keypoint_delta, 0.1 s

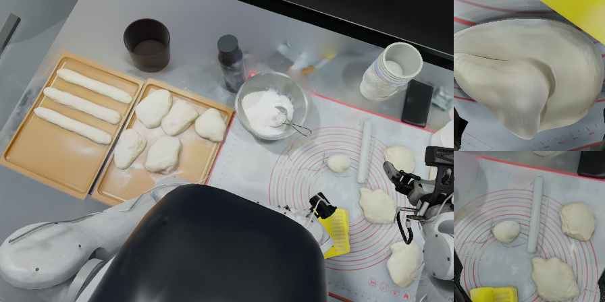R 426 733 151, 8 59 80, 99 2 -12, 120. L 199 1019 9, 5 100 5, 59 1 -81, 119. Camera 1024, 0 97 24, 100 0 0

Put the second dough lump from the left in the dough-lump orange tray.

L499504499496500506503500495
